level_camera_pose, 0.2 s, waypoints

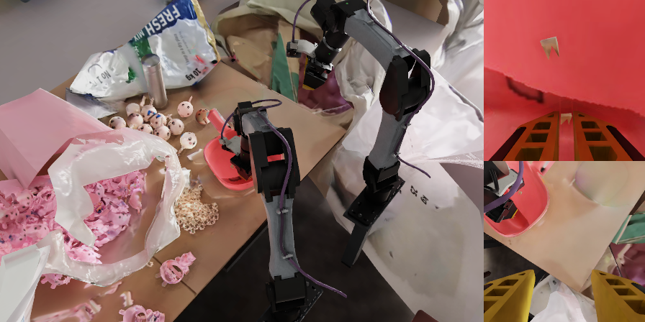R 183 903 974, -41 91 -2, 15 9 98, 54. L 23 1118 796, -2 100 -1, 72 2 69, 9. Camera 1137, 0 80 60, 100 0 0
R546726493459591498515509598054 L506780449498600499572502569009

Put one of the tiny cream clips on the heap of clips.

R546726494460592498516509598054 L505762449500600500572500569000
